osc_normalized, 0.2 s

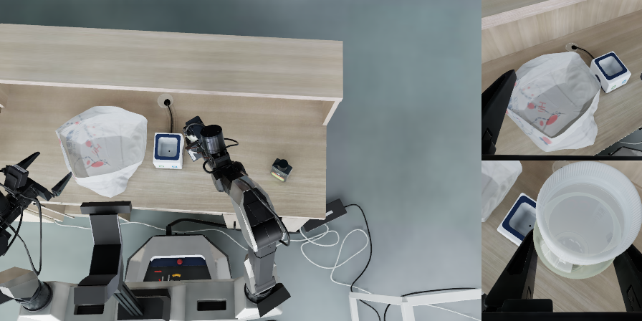R 412 -164 271, 68 40 -61, 51 -86 1, 56. L 304 221 354, 80 -52 -29, -54 -84 2, 106. Camera -12 -284 1489, 27 -1 -96, -3 -100 0

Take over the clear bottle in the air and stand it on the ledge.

[0.033, 0.280, 0.038, 0.000, 0.002, 0.228, 0.71, 0.212, -0.258, -0.088, -0.017, -0.030, -0.214, -1.00]
